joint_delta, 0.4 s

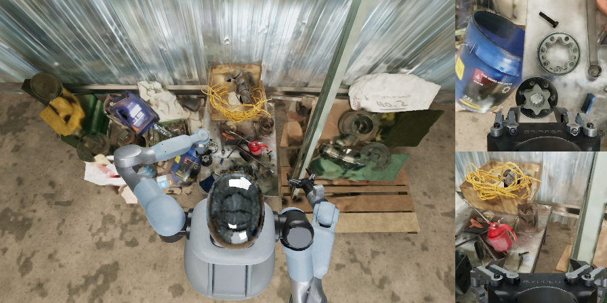R joints -112 78 73 136 17 -31 -39, 294 -339 252, 79 20 -59, 26 -97 2, 104. L joints -11 -48 69 -94 -149 26 -66, 413 168 67, -1 1 -100, 6 -100 -1, 54. Camera -26 18 1388, 35 1 -94, 3 -100 0

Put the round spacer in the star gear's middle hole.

L451452469404408399388484
